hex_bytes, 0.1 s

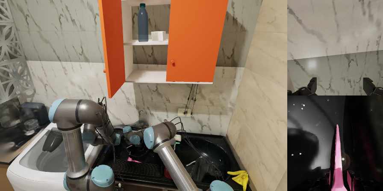R -92 1122 1070, 17 98 -9, -31 -3 -95, 36. L -378 489 1019, -11 -48 87, -99 5 -11, 88. Camera 996, 0 41 91, 100 0 0

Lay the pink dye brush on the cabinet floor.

80480380D800800800957800800800800800800000
